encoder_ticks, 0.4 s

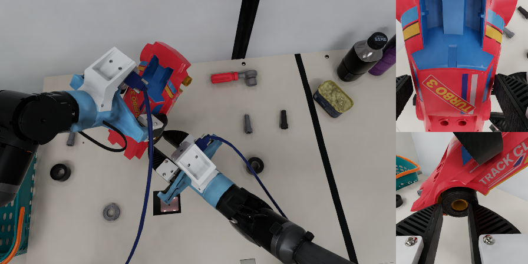R joints 41 92 -40 -2 -32 0, 351 21 159, 71 64 -28, 67 -74 0, 29. L joints -25 101 -101 -15 61 27, 417 47 228, 41 -43 -81, -73 -69 -1, 93. Camera 169 -44 723, 33 -3 -94, -11 -99 -1
2513,3089,1597,2031,1687,2049,29,1759,3197,897,1874,2744,2351,93

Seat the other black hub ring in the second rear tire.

2508,3058,1607,2032,1742,2049,27,1759,3199,894,1862,2754,2355,54
